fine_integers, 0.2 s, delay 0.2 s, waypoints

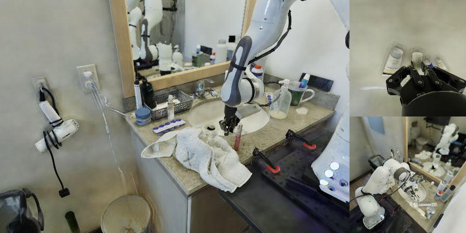R 471 -63 -107, -1 1 -100, -1 100 1, 29. Camera -99 622 503, 72 -46 -51, -54 -84 -1
47117,-6326,-10665,178,-31342,-169,2886

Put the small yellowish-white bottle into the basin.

48334,-6505,-10916,-13,-31435,-34,442
